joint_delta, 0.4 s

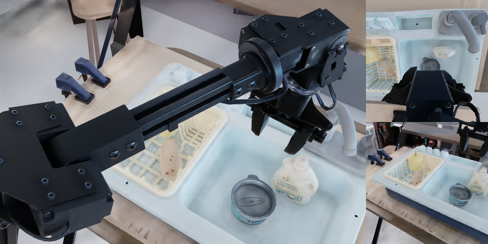R joints -25 16 -22 5 95 -25, 345 -142 185, 0 7 -100, 1 -100 -7, 37. Camera 35 -209 575, 52 35 -78, 56 -83 0

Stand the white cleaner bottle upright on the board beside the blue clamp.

R470466583513336554499
